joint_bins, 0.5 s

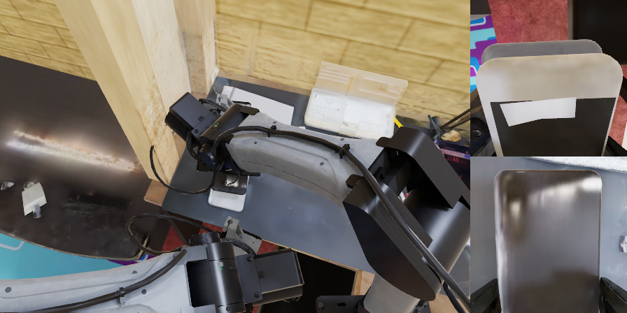R joints 48 107 72 -43 19 53, 296 14 55, 38 -7 -92, -13 -99 2, 71. L joints -80 74 49 -65 0 -56, 35 38 85, 0 0 -100, -41 -91 -1, 60. Camera 0 15 703, 42 -1 -91, -2 -100 0

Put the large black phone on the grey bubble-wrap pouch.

101 124 126 149 105 32 79 128 128 128 128 128 128 51
